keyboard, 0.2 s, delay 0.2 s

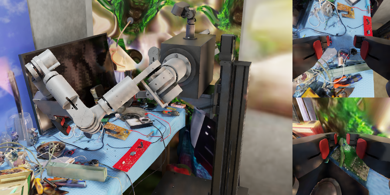R 6 817 2320, -4 32 95, 100 -1 5, 52. L -322 715 1481, 24 82 52, 92 -2 -38, 106. Camera 866, 0 34 94, 100 0 0

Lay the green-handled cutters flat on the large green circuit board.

R> a2 r3 s4 z54
